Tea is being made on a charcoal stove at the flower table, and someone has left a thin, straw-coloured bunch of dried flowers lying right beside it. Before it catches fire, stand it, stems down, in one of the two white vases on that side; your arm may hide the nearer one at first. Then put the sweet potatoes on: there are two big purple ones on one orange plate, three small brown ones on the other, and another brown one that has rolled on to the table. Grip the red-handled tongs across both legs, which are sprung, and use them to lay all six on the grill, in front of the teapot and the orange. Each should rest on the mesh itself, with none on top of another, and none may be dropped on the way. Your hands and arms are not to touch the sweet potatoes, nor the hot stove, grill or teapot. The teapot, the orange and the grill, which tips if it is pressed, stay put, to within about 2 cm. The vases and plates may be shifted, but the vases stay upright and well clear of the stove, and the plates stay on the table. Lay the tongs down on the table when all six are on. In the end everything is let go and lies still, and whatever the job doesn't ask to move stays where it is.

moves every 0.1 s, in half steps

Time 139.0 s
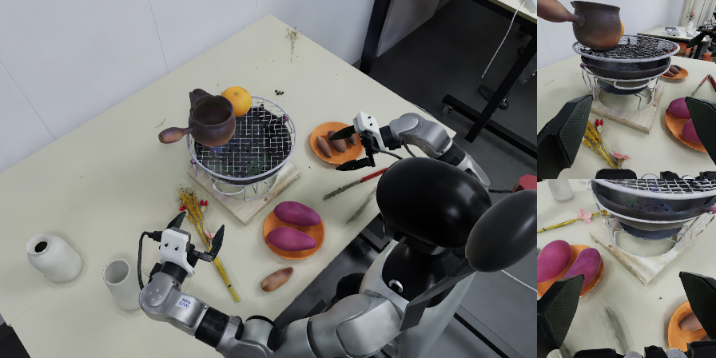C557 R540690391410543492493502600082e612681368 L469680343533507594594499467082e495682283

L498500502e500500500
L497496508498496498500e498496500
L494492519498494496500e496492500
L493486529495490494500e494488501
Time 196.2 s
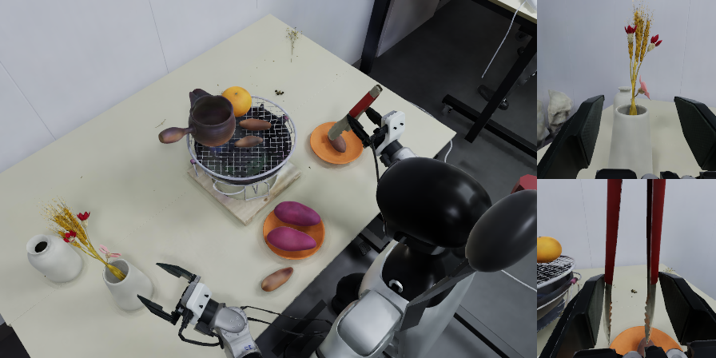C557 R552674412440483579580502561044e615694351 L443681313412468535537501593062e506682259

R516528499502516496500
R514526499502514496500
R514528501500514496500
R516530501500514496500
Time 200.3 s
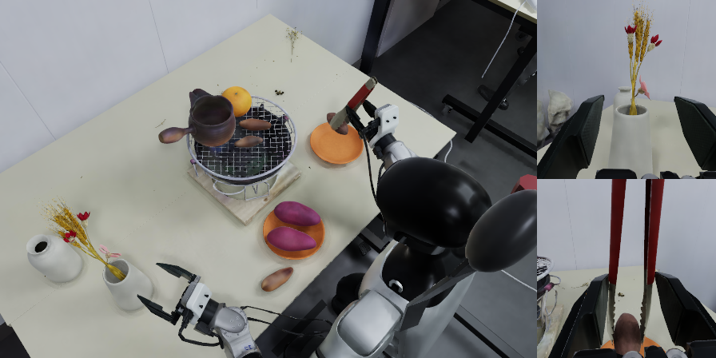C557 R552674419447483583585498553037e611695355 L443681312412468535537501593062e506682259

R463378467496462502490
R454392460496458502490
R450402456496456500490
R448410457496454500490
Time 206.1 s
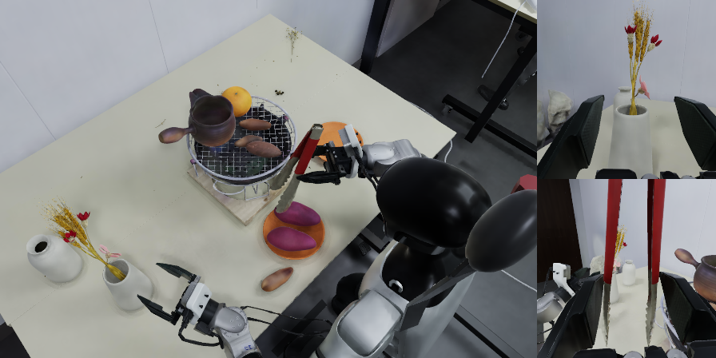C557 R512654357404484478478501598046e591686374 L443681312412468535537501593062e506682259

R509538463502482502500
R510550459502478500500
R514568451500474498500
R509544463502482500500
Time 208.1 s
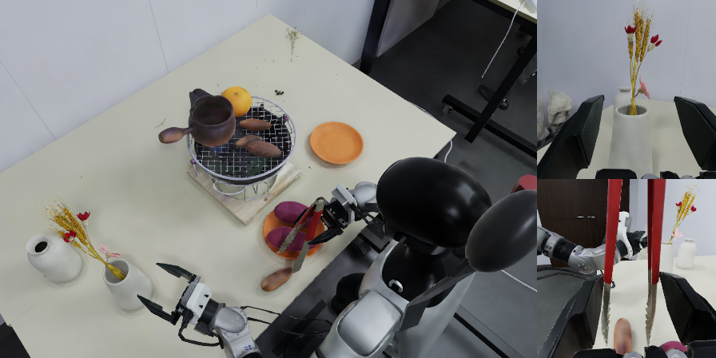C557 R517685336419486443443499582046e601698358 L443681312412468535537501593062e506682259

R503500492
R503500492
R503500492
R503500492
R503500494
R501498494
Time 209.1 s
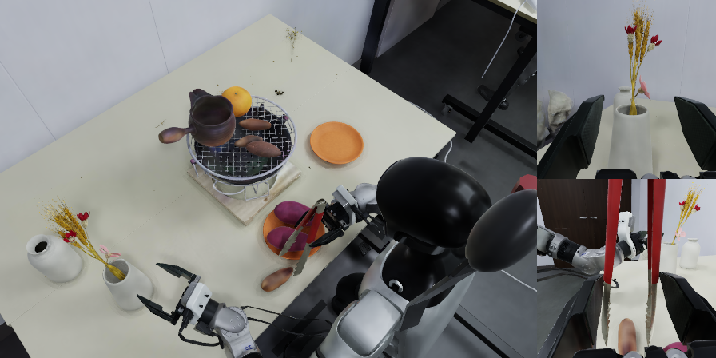C557 R518685335420485442442501581046e601698358 L443681312412468535537501593062e506682259

hold
R494508497
R487516491
R481530488
R477536486
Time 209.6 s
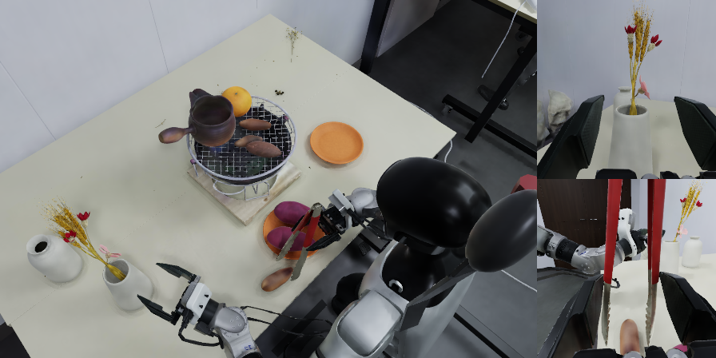C557 R516687334420485443442503581046e600699356 L443681312412468535537501593062e506682259

R479536486
R481534488
R483532490
R483530488
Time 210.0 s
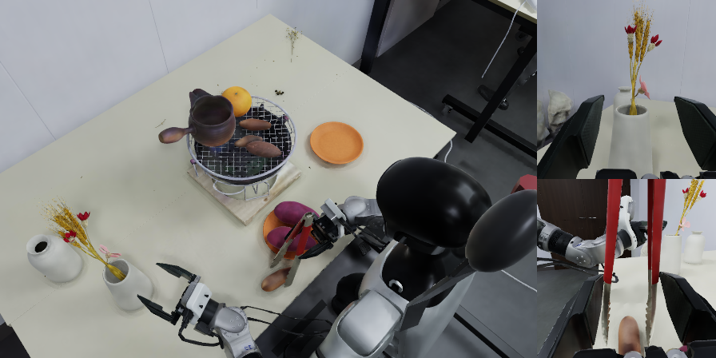C557 R513693331419485443442503581046e596702353 L443681312412468535537501593062e506682259

R487524489
R489520491
R493512495504498502475
R496506496504498502475
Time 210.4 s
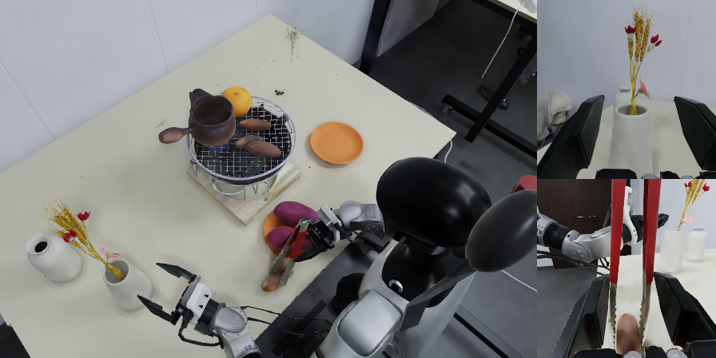C557 R511696330419485443442502581035e595702352 L443681312412468535537501593062e506682259

R500502498504498502485
R500500498504500502488
R500500498504500502488
R498500498504500502488
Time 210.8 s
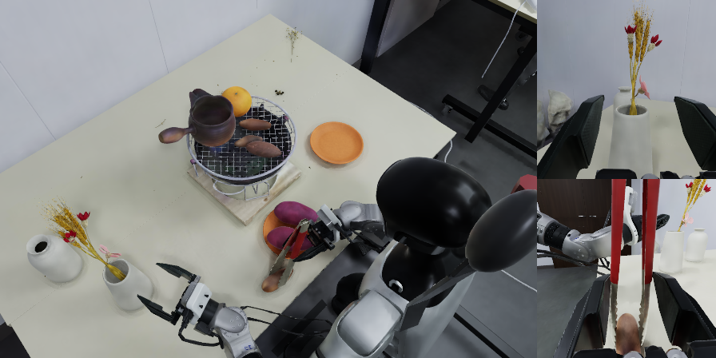C557 R511696330420485443442502581033e595702352 L443681312412468535537501593062e506682259

R500486498
R500472498
R503434506500504500490
R505404514498508502490
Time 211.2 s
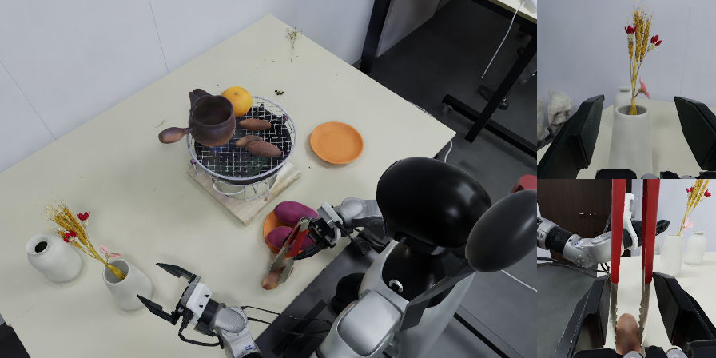C557 R511693330419487442442500581033e595702354 L443681312412468535537501593062e506682259

R508378525498514502490
R511370531496518502490
R511372549498526500490
R508380564498530500490
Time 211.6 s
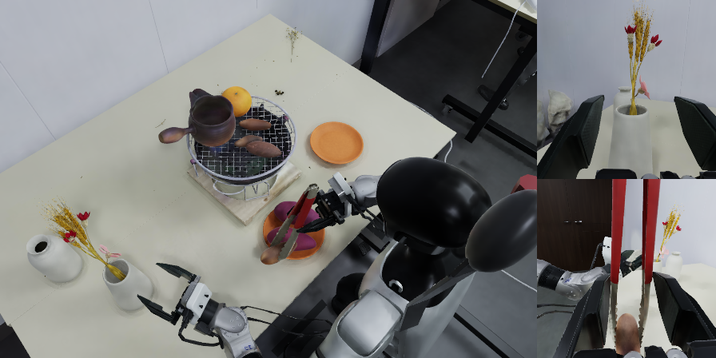C557 R512670335414485451451499587033e591697362 L443681312412468535537501593062e506682259

R503390580498534498490
R500396590496536498490
R499398597496536498490
R499398602494538499490
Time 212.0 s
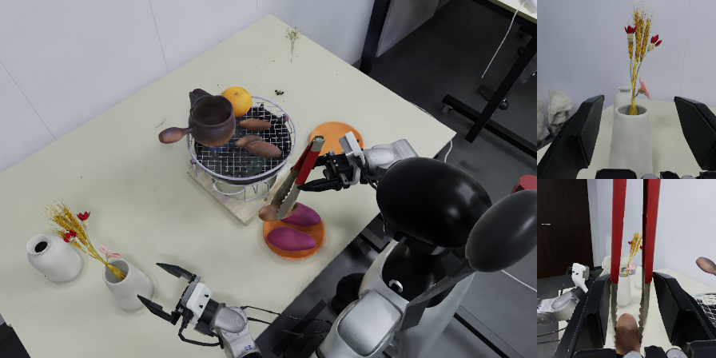C557 R512651348406485469469497595033e584687373 L443681312412468535537501593062e506682259

R499432572494526499490
R500468542492514499490
R500492520494506499490
R501490516496506500490
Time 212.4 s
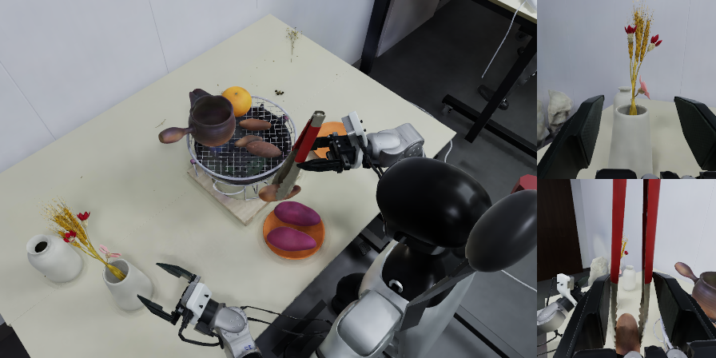C557 R512644356403486478478499598033e582680377 L443681312412468535537501593062e506682259

R501490514
R501490514
R499492512
R501494508
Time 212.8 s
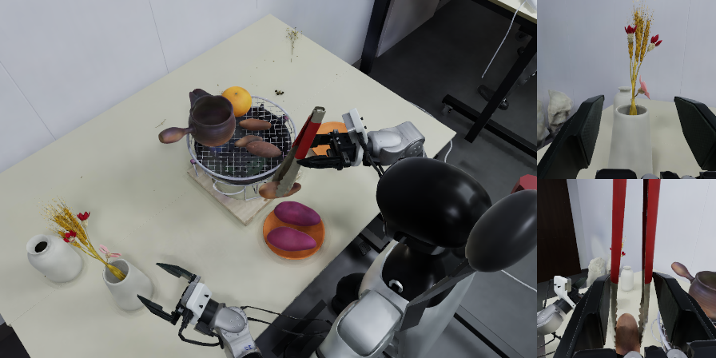C557 R512643357403485480480500598033e582679378 L443681312412468535537501593062e506682259

R500496504
hold
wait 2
R501498528500504502490
R501496556500508502490
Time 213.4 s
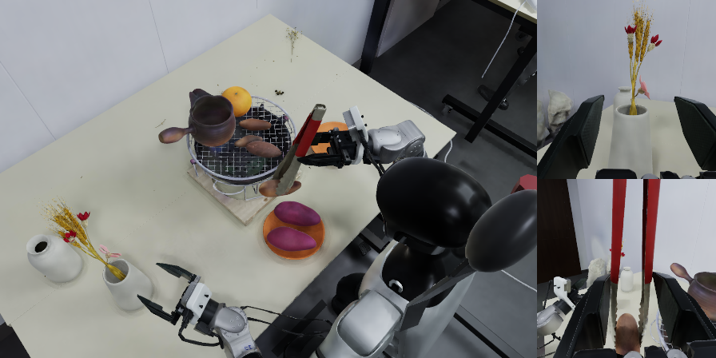C557 R512643359403485480480500598033e583679378 L443681312412468535537501593062e506682259

R502496584502516500490
R500496592502520500490
R502496590500518500490
R502498562500512500490
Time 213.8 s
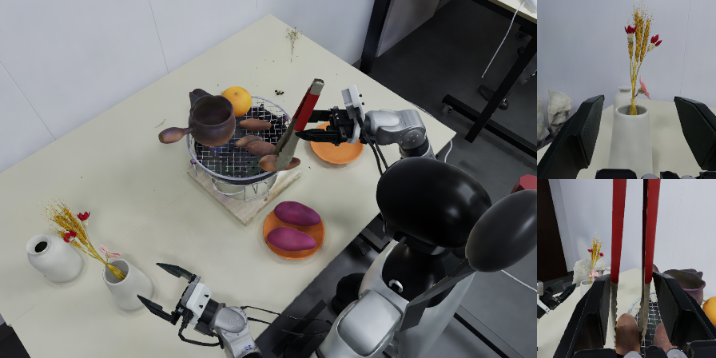C557 R512642374402485490489501599033e586678378 L443681312412468535537501593062e506682259

R502496564500512500490
R502496570502514500490
R504494588502518502490
R504494562502512502490
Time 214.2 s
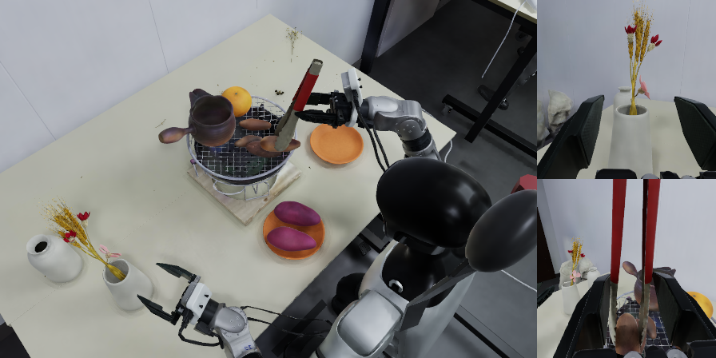C557 R513642384401485496496501600033e588677379 L443681312412468535537501593062e506682259

R501498560502512502490
R502502566502512500490
R503506576502516500490
R501530552504510500490
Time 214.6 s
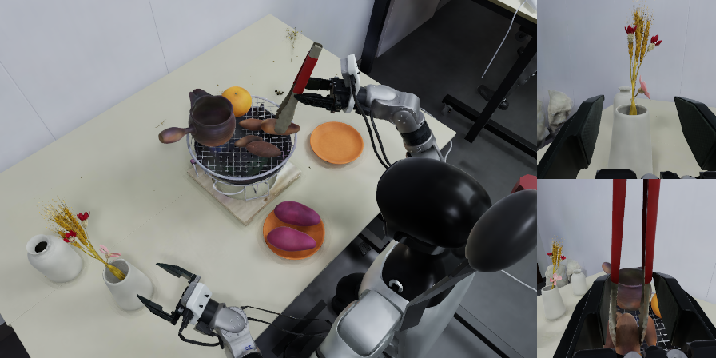C557 R513642396401485504504502600033e589675379 L443681312412468535537501593062e506682259

R500552526504506500490
R501550506
R500532496
R499510492506498501490
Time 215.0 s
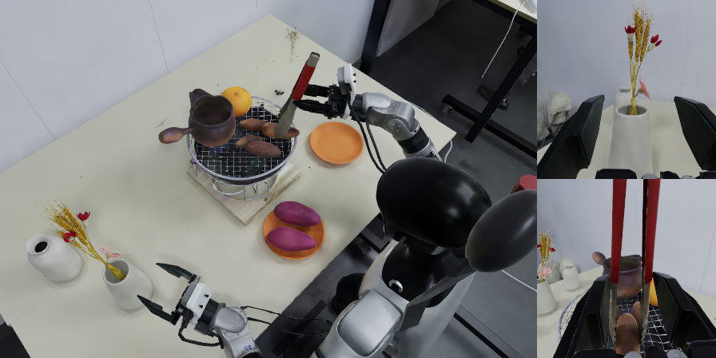C557 R514651400401485507507502600033e591680377 L443681312412468535537501593062e506682259

R497508492
R497506492504498500514
R499504494502498500507
R499502494
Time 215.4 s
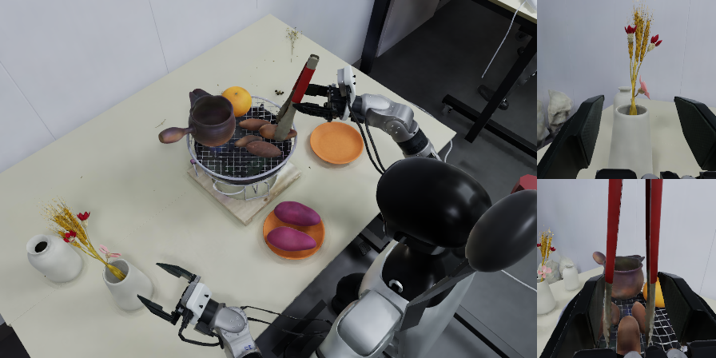C557 R513651400401484507507501600043e591680377 L443681312412468535537501593062e506682259

R499504494
R500502496
R500502496
R506480495
R512456495
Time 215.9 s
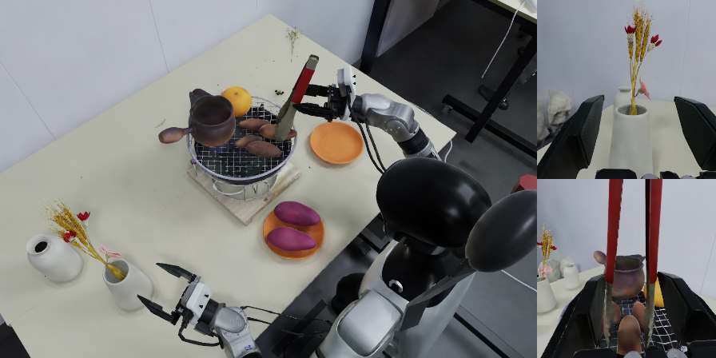C557 R514650400401485506506500600042e591679377 L443681312412468535537501593062e506682259

R516436497
R518430496
R520462478496490500510
R525490462496482500510
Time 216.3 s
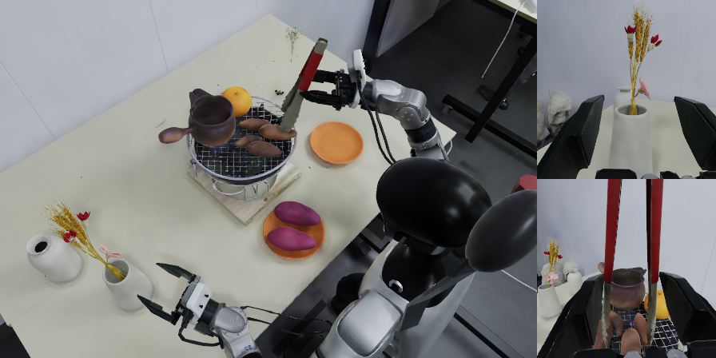C557 R517641398401485503503500600049e591674380 L443681312412468535537501593062e506682259

R528506437498474500506
R531506423500468500500
R528502431500472500500
R528510435500476502500
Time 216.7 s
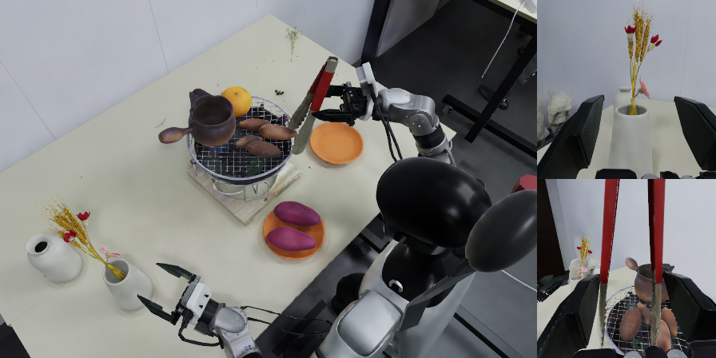C557 R521643386402485488487500599052e596677378 L443681312412468535537501593062e506682259

R528522433500480502500
R528526433498482502500
R525534443500494504500
R524550454500504504500
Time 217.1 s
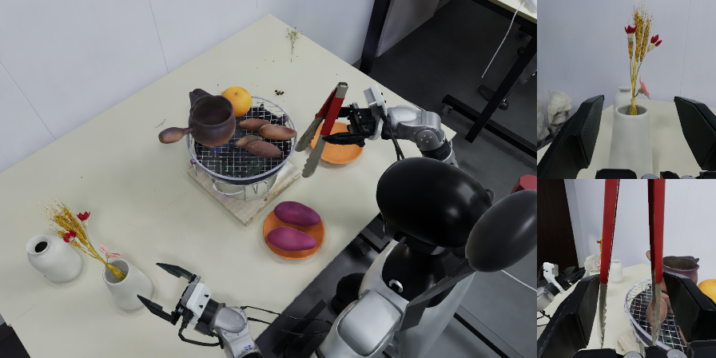C557 R526650376403485480480502598052e601683373 L443681312412468535537501593062e506682259

R521554462501510506500
R518556472505514506500
R514560481505514506500
R512562483504512504500
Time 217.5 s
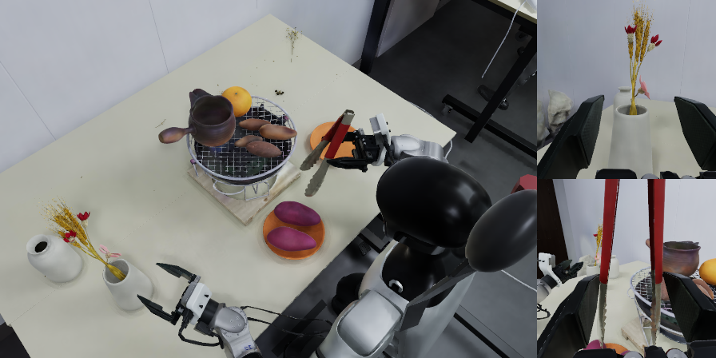C557 R529661371402482489488502599052e606693362 L443681312412468535537501593062e506682259

R507542485504506502500
R505536488504504500500
R505536488500502500500
R505540489498502500500
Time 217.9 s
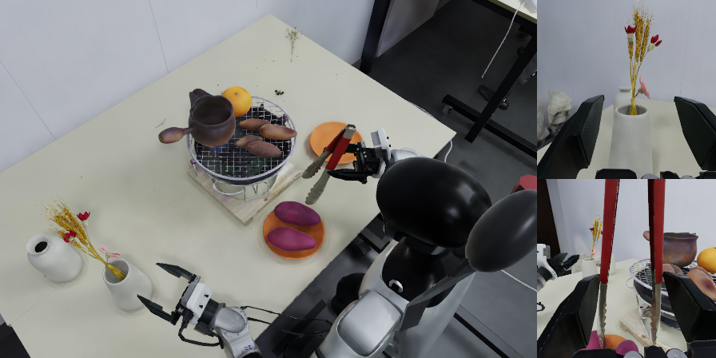C557 R530668370402482492492501600052e609697353 L443681312412468535537501593062e506682259

R503532490500502500500
R501526490
R501524492
R501522492498500500500
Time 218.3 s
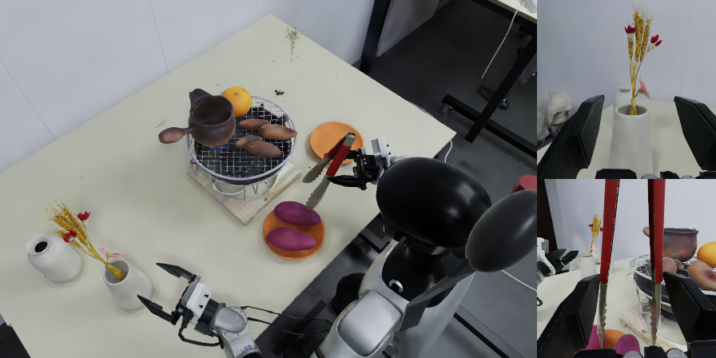C557 R531671369402481493493500600052e610698349 L443681312412468535537501593062e506682259

R503524494
R503522492e516496482
R501520492498500500500e517494488
R499514492
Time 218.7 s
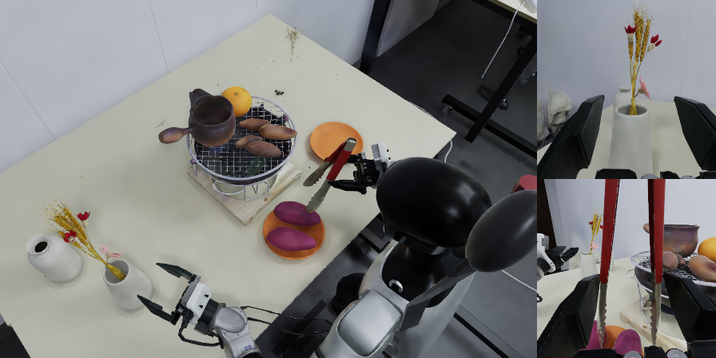C557 R531674368402481494494499600052e612698347 L443681312412468535537501593062e506682259

R499508494
R500506496
R500506496
R499506494
R500506496
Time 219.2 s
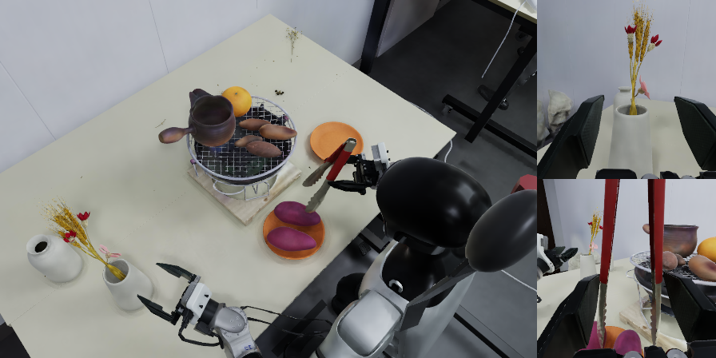C557 R531675368402480494494500600052e612698346 L443681312412468535537501593062e506682259

R500506496
R500502496
hold
hold
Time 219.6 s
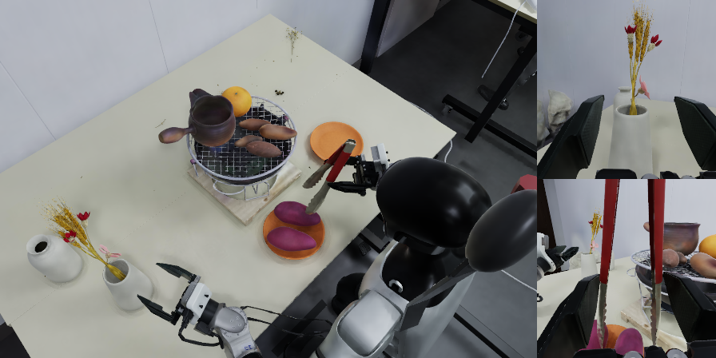C557 R531675368402481494494500600052e612698345 L443681312412468535537501593062e506682259

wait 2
R494512497500506500500
R489526495500514500500
R483542493500522500500
R477550490502526500500
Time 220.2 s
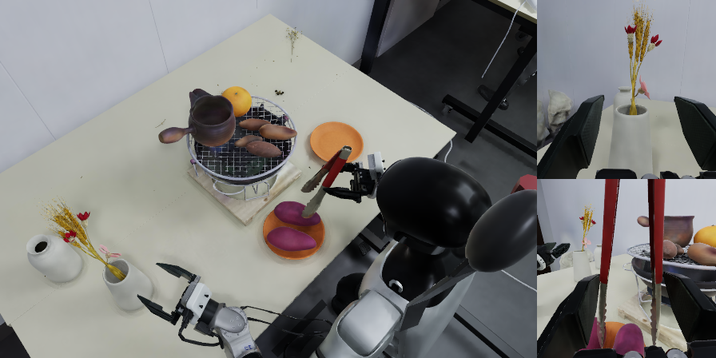C557 R530680367402481503503502600052e612700340 L443681312412468535537501593062e506682259

R477546492502518500500
R479542494502508500500
R484538497
R484538497
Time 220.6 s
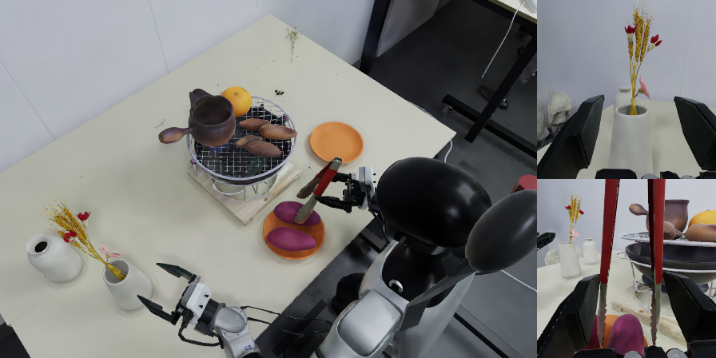C557 R527688367402482510510501600052e609702335 L443681312412468535537501593062e506682259

R486528497
R488518497
R491508495500498502478
R495500494500498502478
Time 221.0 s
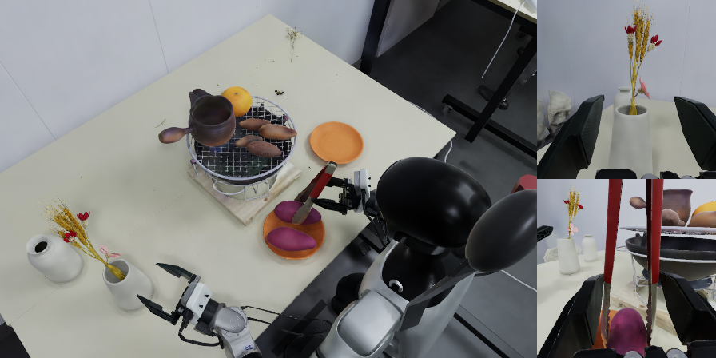C557 R525692367402482510510501600046e608702335 L443681312412468535537501593062e506682259

R497498494500498502485
R498498496500498502486
R498498496500498502486
R498484496
